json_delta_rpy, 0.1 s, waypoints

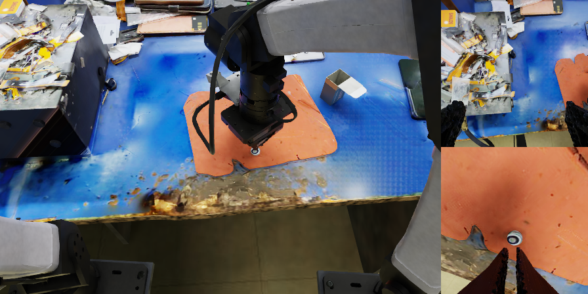R 247 -30 40, 0 -1 -100, 63 -78 0, 11. L 275 273 318, 49 -1 -87, 0 -100 1, 94. Camera -82 -3 545, 53 6 -85, 6 -100 -3

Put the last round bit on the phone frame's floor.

{"right": {"rotation": {"roll": 0.4, "pitch": -0.1, "yaw": 0.2}, "grip": 0.36}, "left": {"position": {"x": -0.1, "y": 0.0, "z": 0.1}}}
